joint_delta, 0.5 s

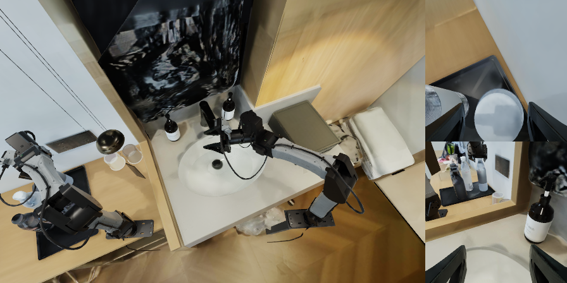R joints 46 101 78 6 -39 -10, 280 44 176, 6 97 -22, 100 -6 -1, 60. L joints 46 89 78 -44 -26 -32, 220 736 107, 3 68 -73, 100 -6 -1, 59. Camera -102 46 889, 46 -3 -89, -6 -100 0

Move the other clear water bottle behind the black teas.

R500500500500500500499 L500496501508500510501
